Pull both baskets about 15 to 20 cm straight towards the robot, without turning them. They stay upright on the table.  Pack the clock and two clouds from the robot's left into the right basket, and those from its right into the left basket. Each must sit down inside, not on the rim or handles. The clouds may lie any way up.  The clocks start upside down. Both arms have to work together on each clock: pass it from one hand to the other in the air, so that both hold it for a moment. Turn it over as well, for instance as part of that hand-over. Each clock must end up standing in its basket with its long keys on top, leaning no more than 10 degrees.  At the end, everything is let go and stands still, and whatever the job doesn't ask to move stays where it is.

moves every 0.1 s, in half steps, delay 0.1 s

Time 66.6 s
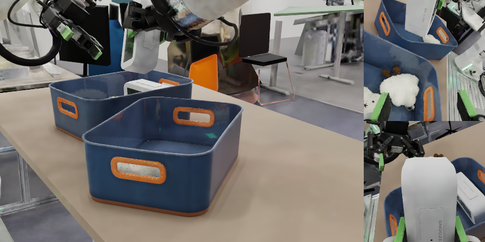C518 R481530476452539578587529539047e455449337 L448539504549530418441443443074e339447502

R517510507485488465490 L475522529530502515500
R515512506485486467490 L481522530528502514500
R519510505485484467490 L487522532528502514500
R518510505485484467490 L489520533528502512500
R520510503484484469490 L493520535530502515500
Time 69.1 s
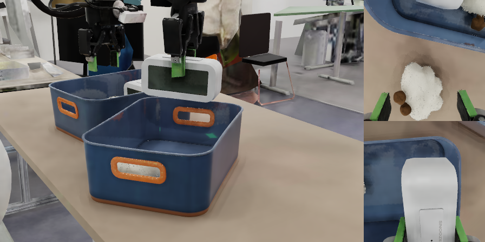C518 R501543455498600503532498595047e457451344 L451561544502600496448498415074e350448499

R509504483494496497490 L503504509506500503500
R507504483494496497490 L503504507
R506504485496496497490 L503504507504500503500
R506502489 L501504506
R505500495 L501502504
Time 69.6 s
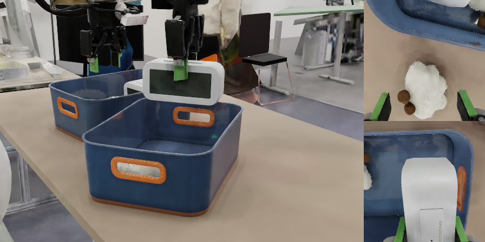C518 R502544451499600500529500596047e456450343 L452562545501600499447500415074e352449499

hold
hold
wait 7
R498512502498500498490 L498508500
R497522504 L498516502
R495544503 L498532502500498500500
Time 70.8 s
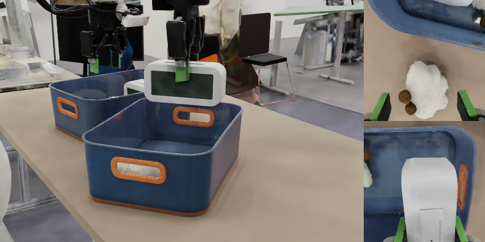C518 R502545451500600499529501596047e456450343 L452563546500600500448500415074e353449499

R498556502 L500544502
R500562500 L500550500
R500554502 L502546500
R500532500 L500528498
R498524500 L500522498
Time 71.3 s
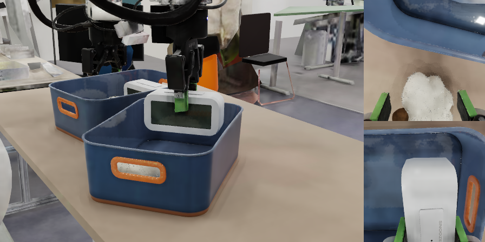C518 R502559452500600499529501596047e459452347 L451573546499600500448500414074e357450501

R498524500 L500520498
R498528500 L502524500
R500524500 L502520500
R500514500 L500512500
R500514500 L500510498
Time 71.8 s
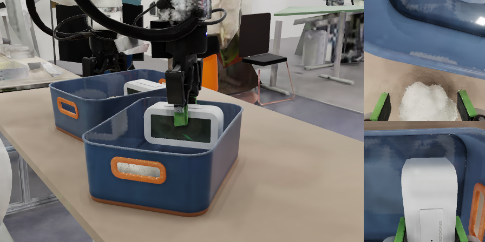C518 R502564452500600499529501596047e460453349 L451578546500600500448500414074e360451502

R500516498 L500510498
R498516498 L502512498
R498514498 L502510498
R500506500500500498514 L500506498500500500460
R500502500500500500510 L500502500500500500460
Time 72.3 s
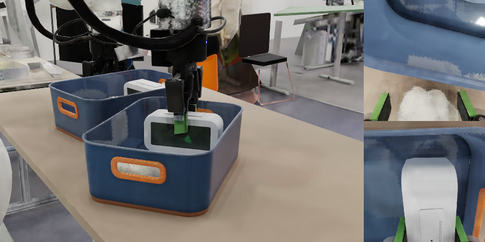C518 R502568452500600499529501596047e460453350 L451581546500600500448500414073e361451502

R498498500500500500510 L500500500500500500460
R498500500500500500505 L500500500500500500460
L500500500500500500460
L500500500500500500460
L500500500500500500460
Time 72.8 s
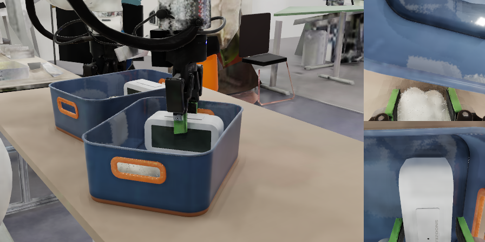C518 R502568452501600499528500596057e460453350 L451581546499600500448500414051e361451502

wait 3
R500492498 L500486500
R500486500 L500470500
R498476498 L500442498
R498472500 L499426496500498500490
R500470500 L499428494
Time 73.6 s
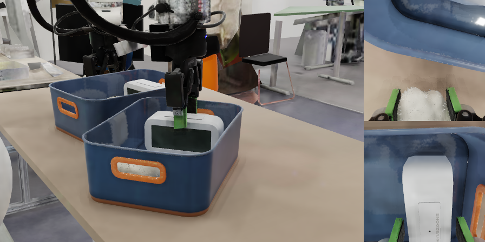C518 R502565451501600499528500596057e459453348 L452573546500600500448500414051e358450501

R505460493 L505422482500490500490
R508448487 L510412473500484500490
R511446479 L516416460500482500490
R511456477 L516434458500478502490
R516472474 L522464451500474502490
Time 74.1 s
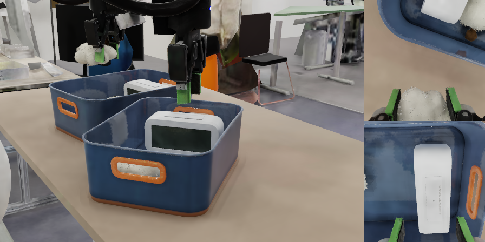C518 R504553449501600499529500596057e457450343 L454553540500600500460500409051e349448497

R518474472 L526472445500472500490
R517476468 L528482437500468500490
R517478468 L526488437500468500490
R519484466 L528496435500468500490
R521484467 L530500436500466500490
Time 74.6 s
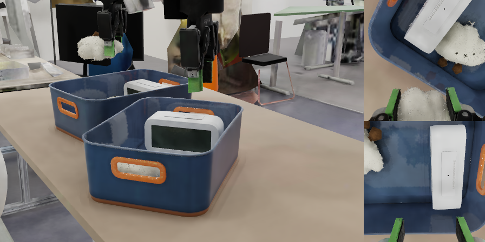C518 R508547442501600499529500596057e455449338 L460548526500600500483500401051e349448495

R519488465 L530506436500466500490
R519488465 L530504436500466500490
R520492463 L530502436500466500490
R522492463 L532502436500468500490
R522494463500500502526 L532504436500468500490
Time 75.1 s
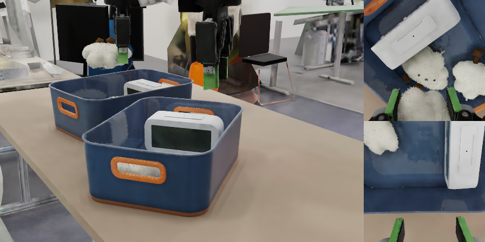C518 R514543432501600499529500596057e452447332 L468549508500600500518500402051e354449493

R521496465500500502526 L530504438500466500490
R521496465500500500524 L530502438500466500490
R521496465500500500515 L530502436500468500490
R522496463500498500505 L530504436500468500490
R524498463 L530504436500466500490
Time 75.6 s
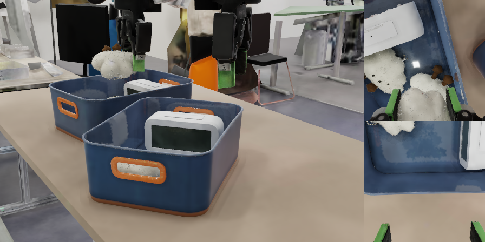C518 R519542423501600499529501596084e450447328 L475550493500600500544500410051e359450492

R524498463 L530502438500466500490
R524496463 L530502438500466500490
R524496463 L530502438500468500490
R524496461 L532502438502468500490
R522496463 L530502438502466500490
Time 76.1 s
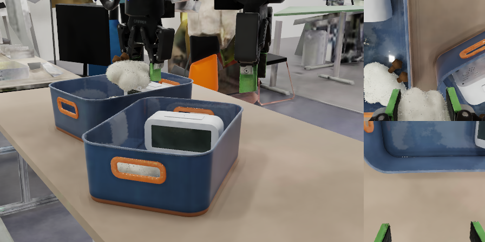C518 R526541413500600499529501596083e449446324 L483551475500600499572500431051e367453490

R522496463 L530504438500466500490
R524496463 L530502436500468500490
R524496463 L530502438500468500490
R524496461 L532502436502466500490
R522496463 L532502438500466500490
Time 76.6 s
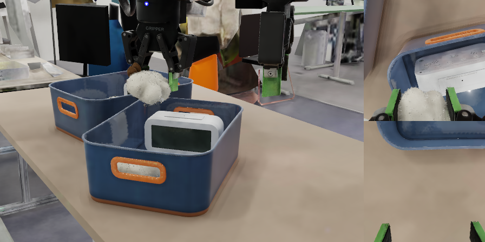C518 R532540404500600499529501596083e448446321 L490552458500600500590500456051e376457486

R524496463 L532502438500468500490
R521496467 L527500443500470502490
R514498476 L518500464502480502490
R509498483 L516498472500484500490
R508498485 L516498476500484498490
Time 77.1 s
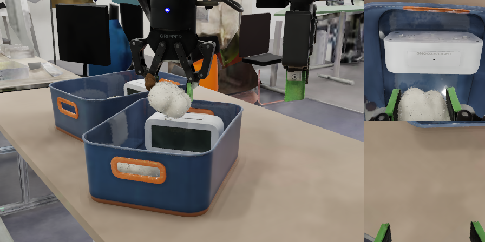C518 R537539396500600499529501596083e447446319 L496553445499600500598501480051e384463481

R511498483 L515500470500486500490
R510498485 L512502474500490500490
R505500491 L510500485500492500490
R505500493 L505496493500494500490
R503500492 L505498491500494500490
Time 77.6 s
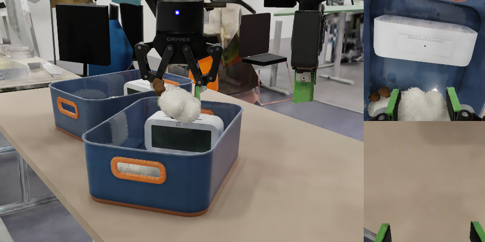C518 R538539393500600499529501596083e447446318 L499554439500600500600500490051e387466479

R505498493 L506498487500494500490
R505498493 L508500487500494500490
R505498493 L508498487500492500490
R503500494 L505498493
L503498496
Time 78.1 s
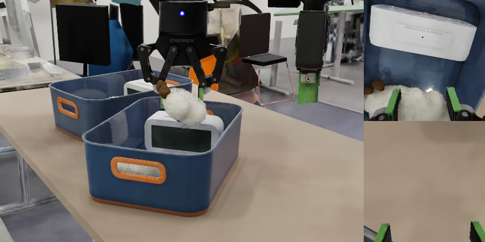C518 R539539392501600499529501596083e447446318 L500554437500600500600500496051e388467478

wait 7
L500508498500502500490
L502516498500506500490
L503538496500506500490
L502554498500504500490
L500562498
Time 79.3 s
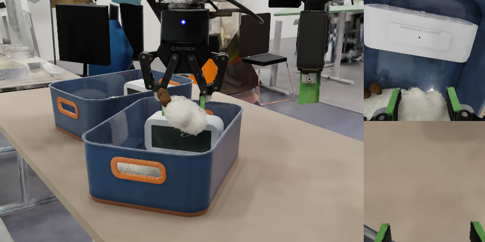C518 R539539391501600499528501596083e447446318 L501559436499600500600501494050e390468477

L502554498500502498490
L502532500
L500526500
L500524500
L502528500
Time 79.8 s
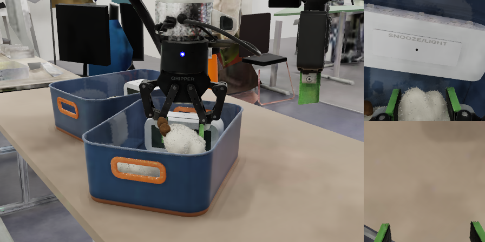C518 R539539391501600499528501596083e447446318 L501569436499600500600501492050e392471477

L502524500
L502516500
L500514500
L500516500
L500516500
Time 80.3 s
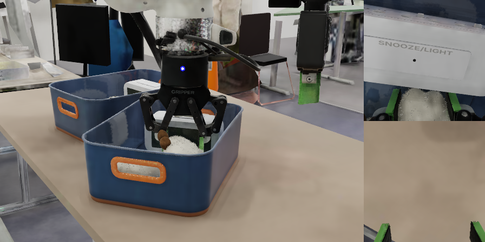C518 R539539391501600499528501596083e447446318 L501574436499600500600501492050e393472476

L502514500
L502508500500500500514
L502502500500500500511
L500498500500502500511
L500500500500502500506
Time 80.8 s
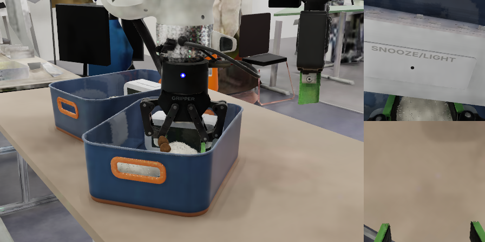C518 R539539391501600499528501596083e447446318 L501577436500600500600500492055e394473476

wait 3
L500488500
L500476500
L498444502
L494422501
L490406502
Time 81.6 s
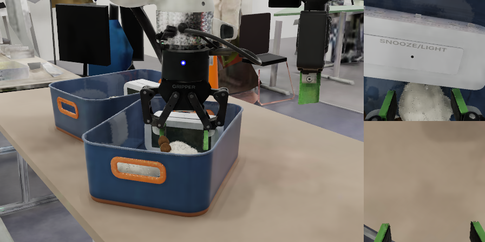C518 R539539391501600499528501596083e447446318 L501572436500600501600500492061e393471476

L485406504
L479410505
L473410506
L466420509
L462428512
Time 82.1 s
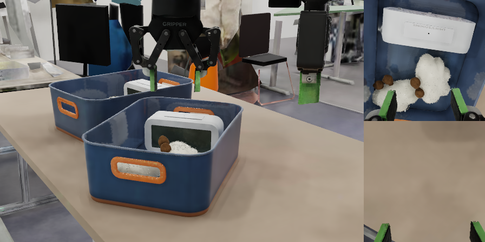C518 R539539391501600499528501596083e447446318 L498548437500600501600500492061e385464478

L459446514
L458454512
L464470509498500500522
L473480508498500500522
L485494504498500500519
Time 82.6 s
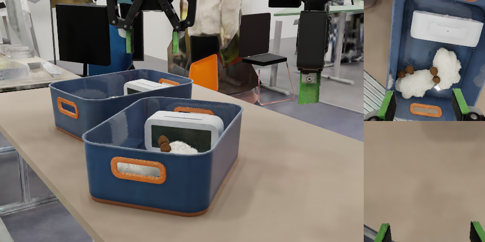C518 R539539391501600499528501596083e447446318 L488533440500600501600500492068e375457480

L496500499498500500510
hold
hold
hold
hold
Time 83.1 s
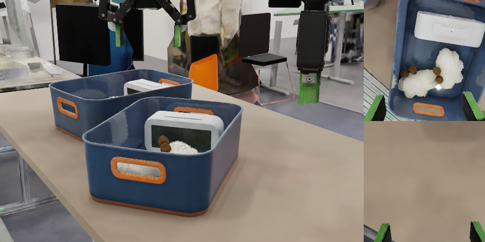C518 R539539391501600499528501596083e447446318 L487532441500600500600500492083e373456481

hold
hold
hold
hold
hold
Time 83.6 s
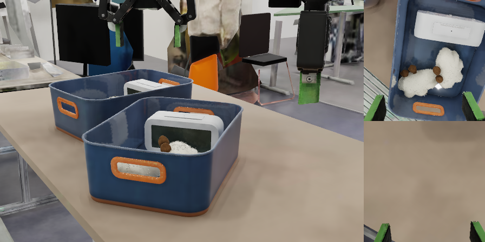C518 R539539391501600499528501596083e447446318 L487532440500600500600500492083e373456481

hold
hold
hold
hold
hold
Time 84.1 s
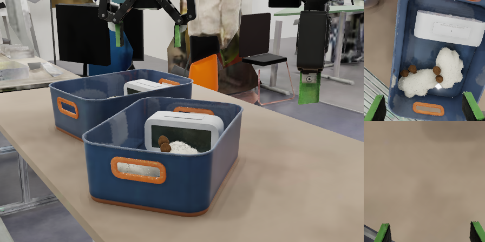C518 R539539391501600499528501596083e447446318 L487532440500600500600500492083e373456481

done
